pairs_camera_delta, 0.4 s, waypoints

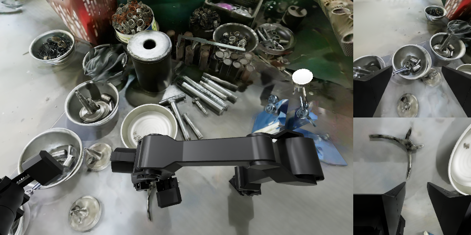R -32 177 555, 4 43 90, -22 -87 43, 37. L -351 128 388, -47 -22 85, 77 -58 28, 86. Camera 690, 0 -44 -90

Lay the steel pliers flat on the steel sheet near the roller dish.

done
